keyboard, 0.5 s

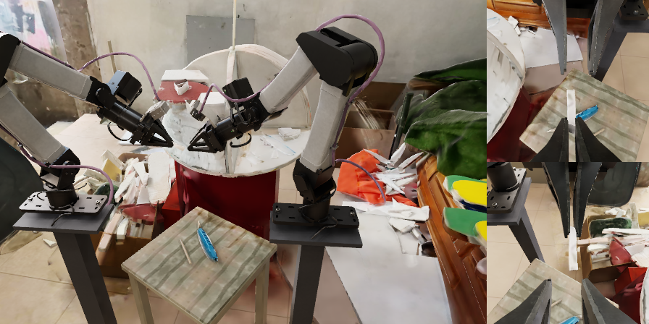R -136 445 820, -87 48 7, 9 1 100, 23. L -205 443 831, 83 56 -6, -5 -3 -100, 4. Camera 1158, 0 52 85, 100 0 0

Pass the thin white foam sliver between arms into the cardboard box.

R> d30 r10 w3 e2 l1 L> a39 f22 w42 q10 j1 x4
